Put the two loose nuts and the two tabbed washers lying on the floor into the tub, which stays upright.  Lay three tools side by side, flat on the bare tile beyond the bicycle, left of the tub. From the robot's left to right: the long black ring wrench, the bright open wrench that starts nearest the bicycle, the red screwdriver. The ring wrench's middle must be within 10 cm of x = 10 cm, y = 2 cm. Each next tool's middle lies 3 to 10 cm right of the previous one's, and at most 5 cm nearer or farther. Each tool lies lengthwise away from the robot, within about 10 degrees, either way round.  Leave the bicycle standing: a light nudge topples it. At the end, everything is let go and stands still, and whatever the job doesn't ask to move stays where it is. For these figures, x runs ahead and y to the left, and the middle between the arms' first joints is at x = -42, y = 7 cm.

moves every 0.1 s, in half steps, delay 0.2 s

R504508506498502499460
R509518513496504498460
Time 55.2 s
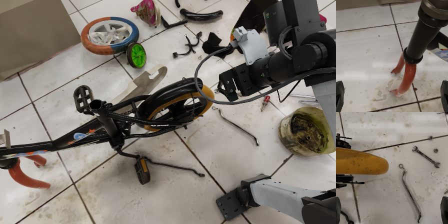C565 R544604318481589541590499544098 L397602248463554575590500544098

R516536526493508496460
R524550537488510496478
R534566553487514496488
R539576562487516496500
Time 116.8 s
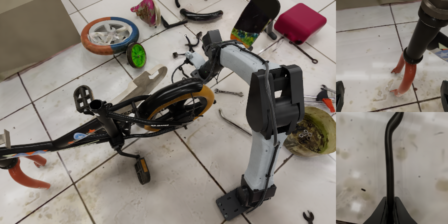C565 R528670360469594515574514566007 L397602248463554575590500544098

R497522505
R497518505
R498512504
R498508504
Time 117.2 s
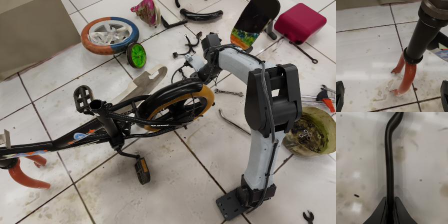C565 R528674360469594515574514565007 L397602248463554575590500544098

R499508502
R498506499
R498506499
R498506499
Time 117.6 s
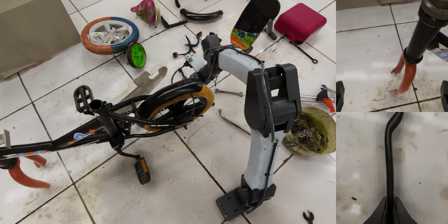C565 R528674361469594516574514565007 L397602248463554575590500544098

R499506497
R499506497
R499506497
R500506496
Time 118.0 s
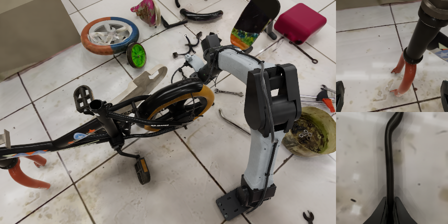C565 R528674361469594516575514565007 L397602248463554575590500544098

R500504496
R500504496
R500504496
R500504496
R500504496
R500504496
R500504496
R500502496
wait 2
R504490497500498500523
R506480496500498500523
R506478496494498504518
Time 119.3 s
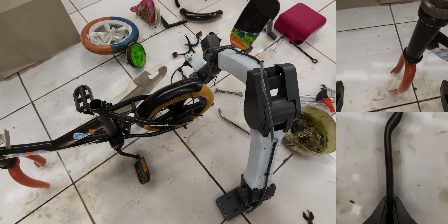C565 R528675361468593516575515565012 L397602248463554575590500544098

R514482503488498505500
R513480506479496512500
R513478506472494520500
R513478502465492525500
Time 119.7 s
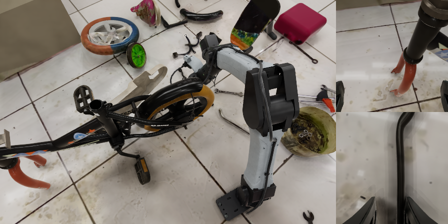C565 R527674359467594509574520565029 L397602248463554575590500544098

R512478495462490528500
R506478487464488527500
R504478482468488524500
R504484482480490517500
